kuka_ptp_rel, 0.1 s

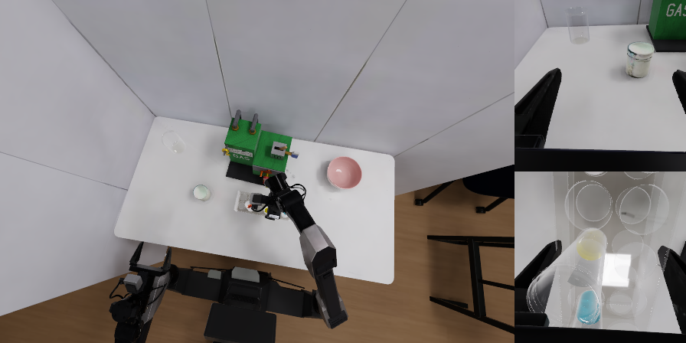R joints 35 135 -122 66 14 -53, 343 -46 76, -2 30 -96, 100 -1 -2, 80. L joints -2 1 -2 0 1 1, 124 330 165, 100 -2 -2, -2 -100 -2, 98. Camera 235 -16 952, 27 4 -96, 16 -99 0

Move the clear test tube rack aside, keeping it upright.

R: PTP_REL {A1 -1.26, A2 -3.18, A3 5.98, A4 -3.17, A5 -0.02, A6 0.56}
R: GRIP(60.4)
